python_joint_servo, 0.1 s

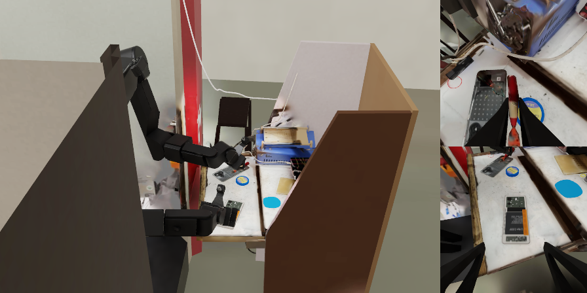R joints -24 37 27 -75 -32 67 28, 409 -190 89, 16 75 -64, 98 -21 -1, 90. L joints 19 10 -20 73 -18 68 -67, 463 153 60, 42 47 -78, 73 -69 -3, 15. Camera 533 -1490 1285, -8 82 -56, 100 10 0
right.servo_j([-0.419, 0.651, 0.470, -1.303, -0.560, 1.167, 0.487])
right.gripper.move(0.090)
left.servo_j([0.328, 0.181, -0.356, 1.278, -0.321, 1.190, -1.170])
left.gripper.move(0.015)

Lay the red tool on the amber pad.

left.servo_j([0.366, 0.157, -0.477, 1.299, -0.277, 1.176, -1.205])
left.gripper.move(0.009)
